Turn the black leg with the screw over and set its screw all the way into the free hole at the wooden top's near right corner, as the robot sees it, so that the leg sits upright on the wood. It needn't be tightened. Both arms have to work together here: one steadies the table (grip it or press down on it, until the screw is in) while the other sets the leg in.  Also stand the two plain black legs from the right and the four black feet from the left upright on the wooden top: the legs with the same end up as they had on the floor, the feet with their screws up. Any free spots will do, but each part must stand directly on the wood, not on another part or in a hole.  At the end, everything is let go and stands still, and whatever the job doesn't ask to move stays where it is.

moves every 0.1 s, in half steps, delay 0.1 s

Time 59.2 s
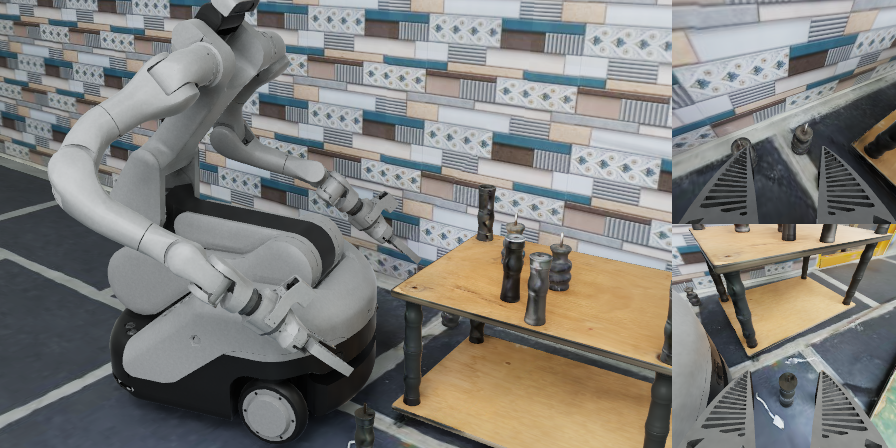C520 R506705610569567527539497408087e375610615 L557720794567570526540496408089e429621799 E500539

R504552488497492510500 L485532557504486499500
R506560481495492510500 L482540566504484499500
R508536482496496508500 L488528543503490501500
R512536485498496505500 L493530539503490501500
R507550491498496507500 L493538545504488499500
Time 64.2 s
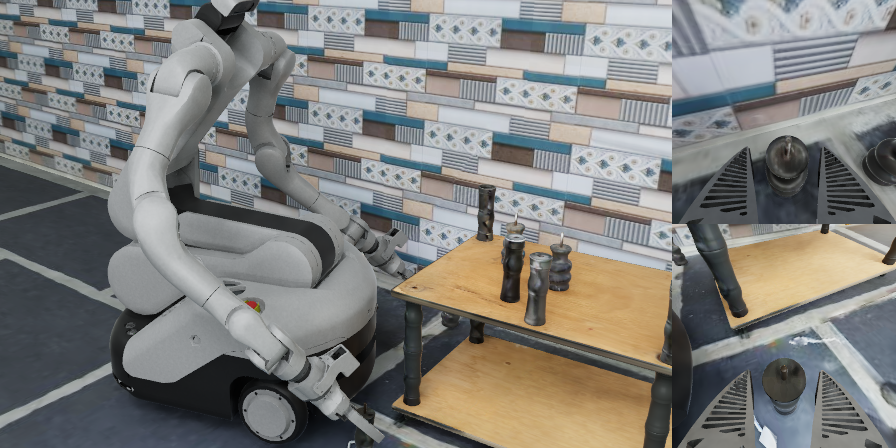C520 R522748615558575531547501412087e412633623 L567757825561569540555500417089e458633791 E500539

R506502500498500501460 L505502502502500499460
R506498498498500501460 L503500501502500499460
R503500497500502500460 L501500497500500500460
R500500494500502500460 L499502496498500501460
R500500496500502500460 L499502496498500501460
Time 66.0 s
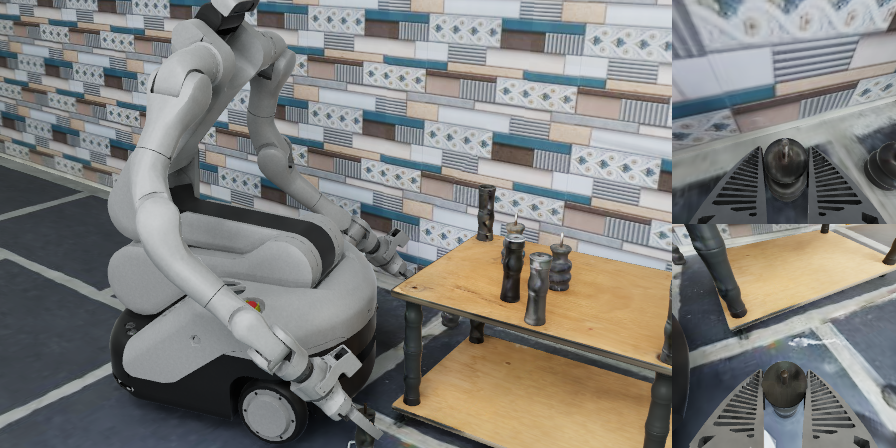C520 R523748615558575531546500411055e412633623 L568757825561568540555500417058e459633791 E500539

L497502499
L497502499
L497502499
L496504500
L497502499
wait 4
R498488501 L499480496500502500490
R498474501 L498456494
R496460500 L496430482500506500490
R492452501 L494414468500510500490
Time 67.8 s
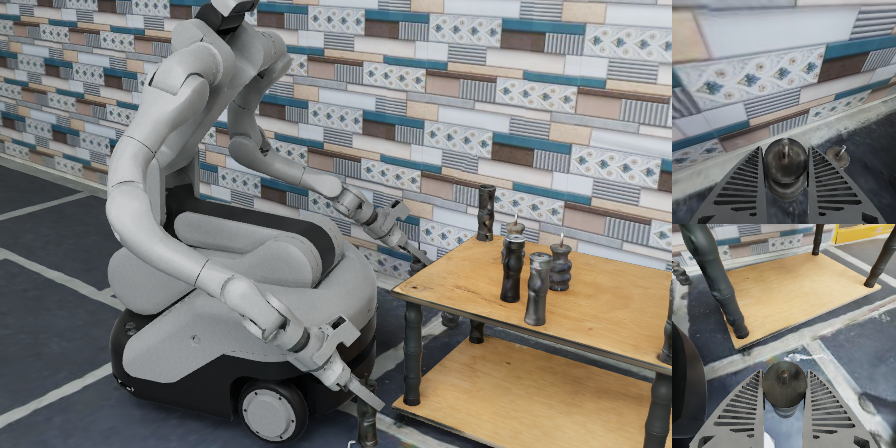C520 R523725613563572529543499410055e398625617 L570725807569566529543496410058e439625799 E500539

R479432508502502495490 L496422416499520496490
R481432507502502495490 L498426413498520494490e467482508
R483432511502502495490 L499426411498520494490e470484507
R485432512502504495490 L498426409496520495490
R487432516502504495490 L500426413498520494490
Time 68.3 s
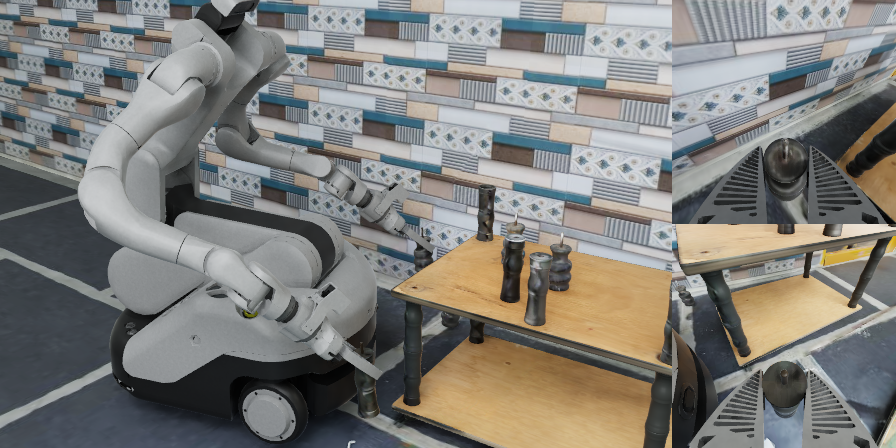C520 R522705612569567528540498408055e387619614 L570705785576563516527492404058e432621802 E500539

R492434518 L500426413498520494490
R496432518502502499490 L501424412496518495490
R503430520500504500490e481492507 L503422411496518495490
R505434524500504500490e488498507 L503422411498518494490
R512432526501504502490 L506422412497518493490
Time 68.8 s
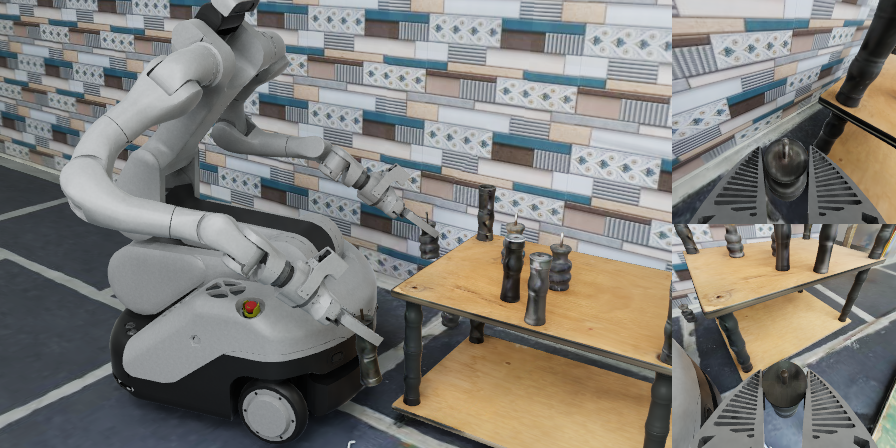C520 R523686615571566525536497407055e382615614 L571686763580559502511488401058e431618805 E500539

R516432526499504503490 L510420413495518493490
R525430527497504503490 L515418415495518493490
R533428526 L522414415497518493490
R539428524498502501490 L527412417497518493490e544528486
R543428524497504503490 L534410419497518493490e554534478
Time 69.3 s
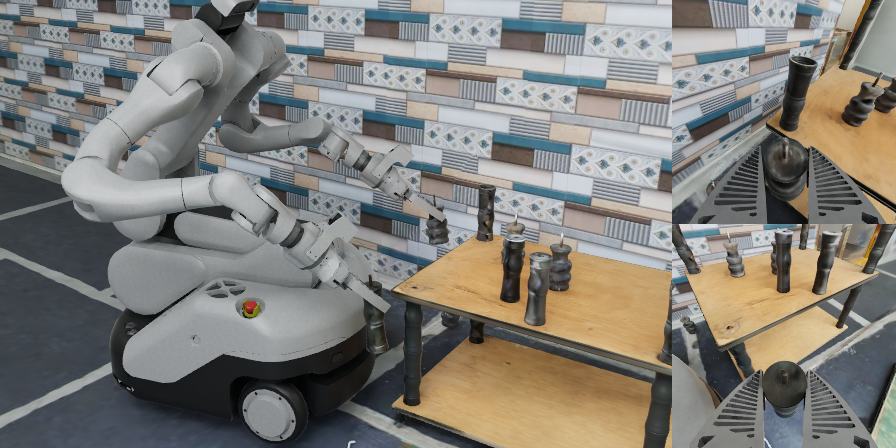C520 R528671621570568522532499405055e388617611 L575666742582555487495485401058e438621805 E500539

R544438522 L539420439497514493490
R543448518 L539432451498512494490
R540456517499502498490 L540438457500512494490
R528468513 L528456472500508496490
R532470512e540498481 L534460477500508496490e545520479
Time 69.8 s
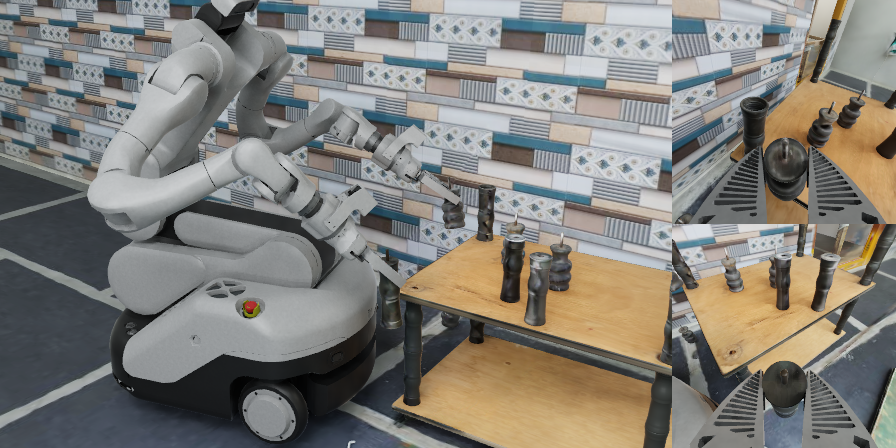C520 R536660625569570520529498404055e403621608 L582652731583552478484484403058e451627801 E500539

R539474518501500497490e547494476 L543456473500510496490
R545470511 L553446465499512496490
R532476505 L537462478499506498490
R537480508501502497490 L545466483501506497490
R544486514e542490480 L556468479501508497490e580486509
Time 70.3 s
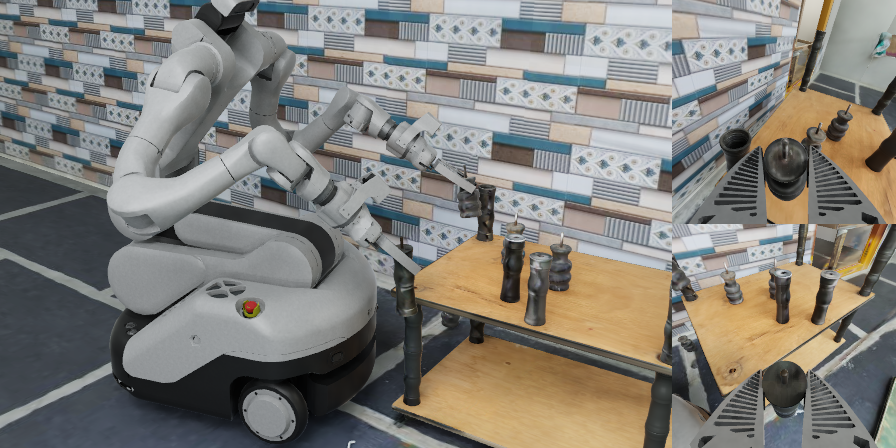C520 R544656628569569520528499404055e413621605 L591643724581551472477484404058e465629797 E500539

R551480515503502497490e546484474 L570458480503510497490e594474516
R541478495 L547470489503506497490
R540484504 L552478489503506497490
R547490512502502499490e545490488 L561486481504508500490
R554488512e552486485 L574480481506508500490e588452518
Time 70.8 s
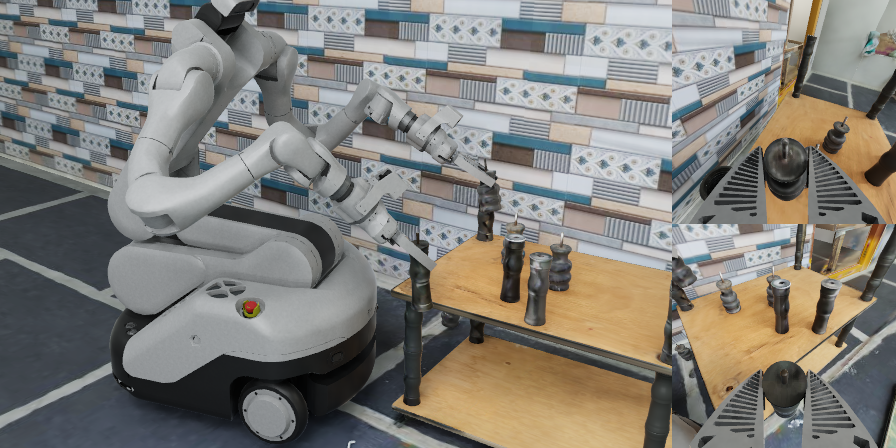C520 R553655633569569521527502404055e422620603 L605638721580551468470486405058e482625798 E500539

R544480497 L550482486504506499490e560452529
R542482504501502497490 L557490498506504498490
R545492513502502499490e547488493 L562504483505506502490
R552492513500504500490e554484491 L577502484507506502490
R542484497 L555496492504504499490e550456509
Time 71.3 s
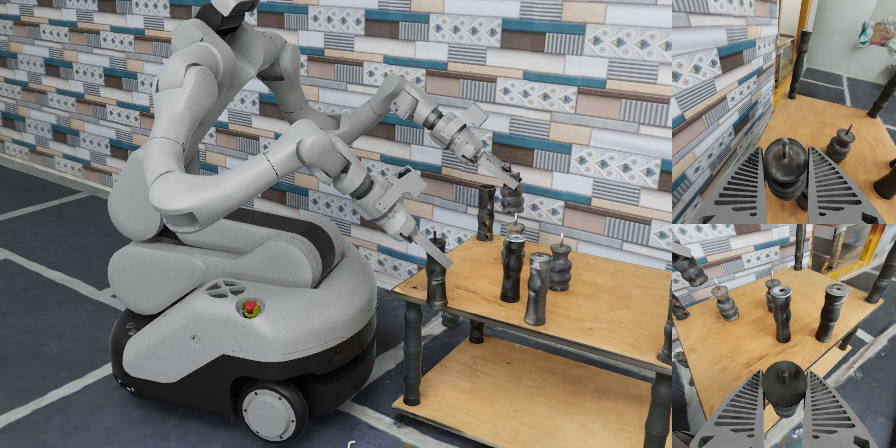C520 R562655634569570519525502403055e433618602 L619639715576554465464490407057e498616799 E500539

R541482502499502498490 L553502493506504500490e546454509
R542492510499502503490e549484494 L559518482507504502490
R547492512e555478494 L572516482507504502490
R540480498497504499490 L552504489
R535484502 L550508490504502500490e542464487
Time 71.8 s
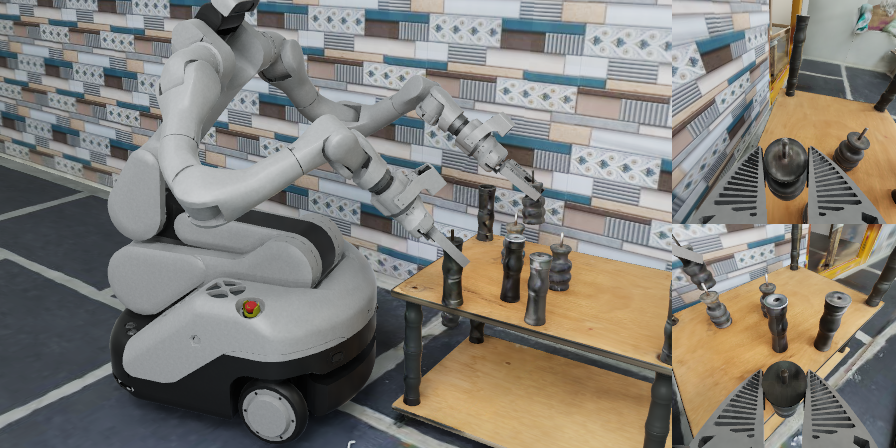C520 R571653635569571517522501403055e443615601 L631643711574558464461493408057e511607797 E500539

R534496511499502503490e538478494 L554528480508504504490e551460477
R540498509497504503490e543472490 L568524483508504504490
R536482493 L550504490
R534484500499502498490 L546510487504502500490
R533498509501502502490 L549532477508504504490
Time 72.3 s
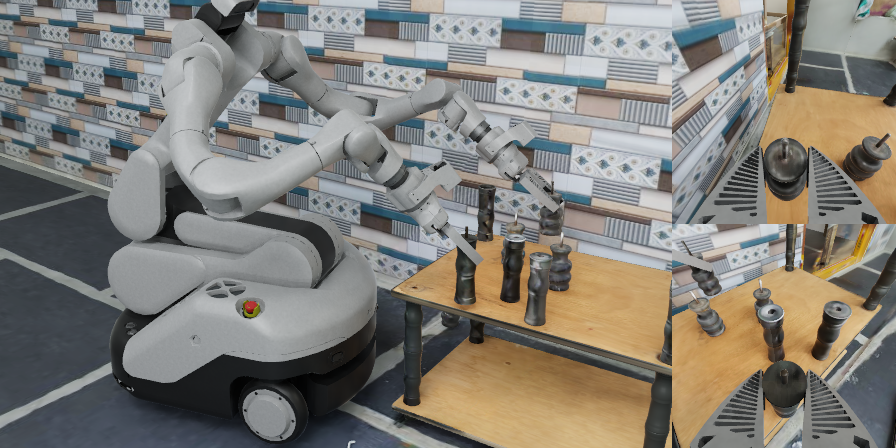C520 R578654637567573515520501402055e452612601 L641651706569563465457497410057e521600790 E500539

R533498507499502503490e535478498 L547526478505502502490
R529500509499502503490e531474493 L546516481503502501490
R533490496497504499490 L538524482503502503490
R528494500497504499490 L536520487503502501490
R517498504 L524506491
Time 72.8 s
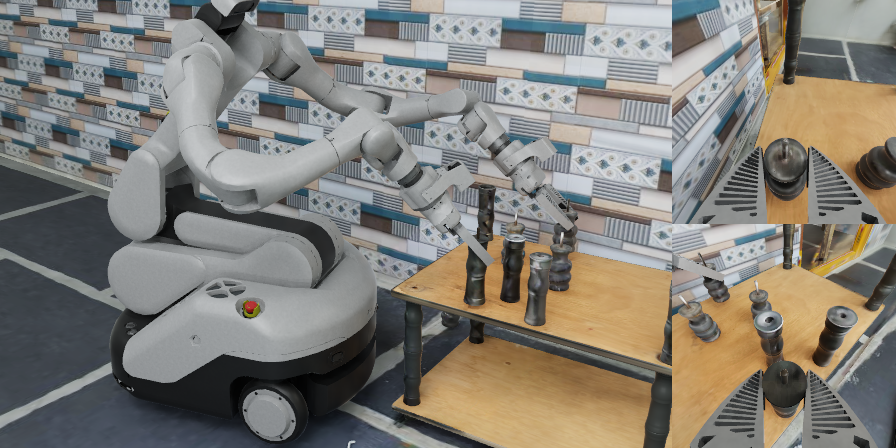C520 R584655638565575512518500402055e458609602 L650660701566567466455499411057e528595782 E500539

R513502506e511482489 L517508494502500499490
R512506504501500502490e510478486 L515514494
R516494496 L514514493503502501490
R514494497 L515508494
R508502505 L513504495
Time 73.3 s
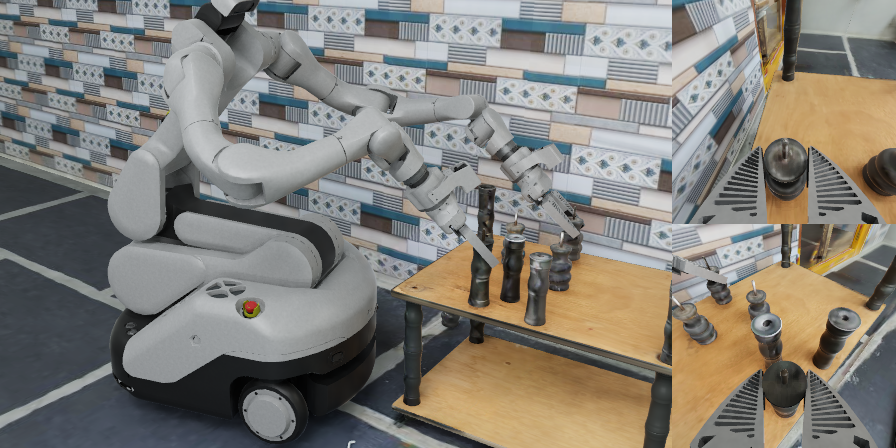C520 R586656639564576512517501402055e460606601 L653664700565568466454499411057e531593778 E500539

R508502504497500499490 L509506497
R507502502 L507508497
R506502500e501488491 L506506500
R504504500e500486489 L506506500
R507496497 L506508500
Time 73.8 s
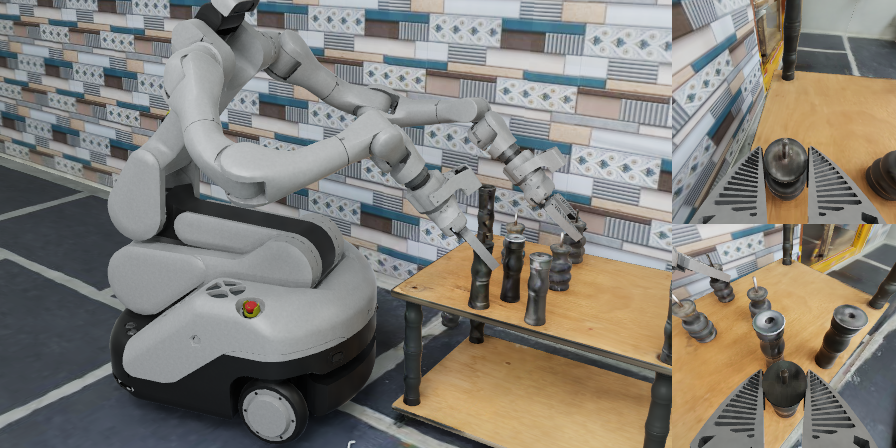C520 R587658639564576511517500401055e461606601 L654666699565568466454499411057e532592776 E500539

R504496500 L504504499
R503498501 L504498500
L504498500
R503498501 L504498500
R503498501
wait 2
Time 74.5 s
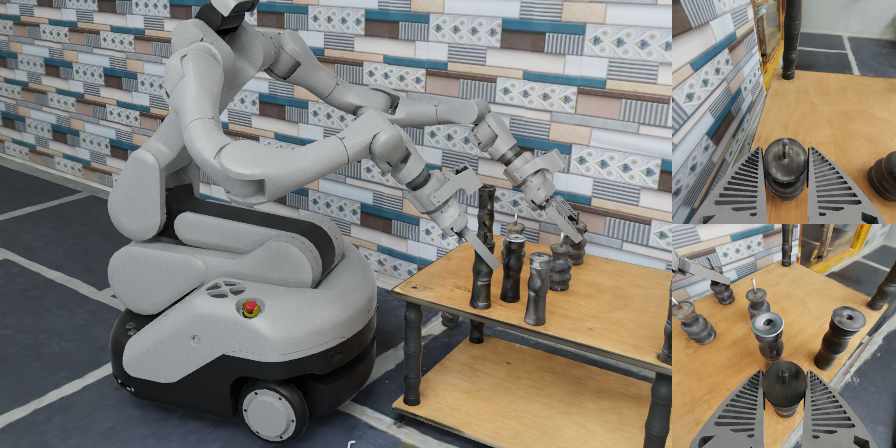C520 R587658639565575511517500402055e461605600 L654666699565568466454500411057e532592776 E500539

hold
hold
hold
R500498500500502500528 L500500500501500502525
R500498500500502500528 L498498501501500502525
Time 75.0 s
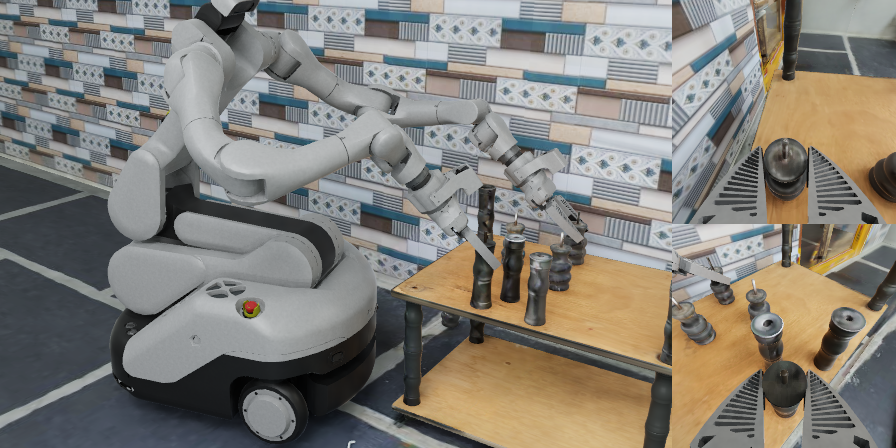C520 R587658639565575511517500401056e461605600 L655666699565568466454500411058e532592776 E500539

R499498503503500501526 L496498501500500500523
R499498503503500501505 L496500501
R496500500501500497500 L480496516499500496500
R495500498500500496500 L465488526497498493500
R490504497500500494500 L446490537496498495500
